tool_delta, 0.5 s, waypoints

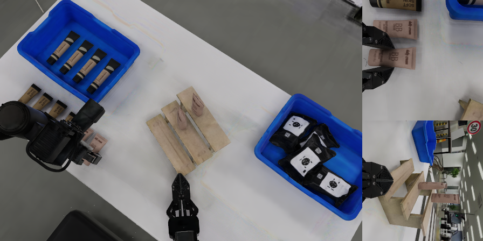R 2 970 130, -7 19 98, 100 0 7, 0. L -260 997 208, 7 99 10, 81 0 -59, 35. Camera 1027, 0 96 30, 100 0 0

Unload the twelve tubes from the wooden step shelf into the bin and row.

R491500499500497501500 L496498512500498500512
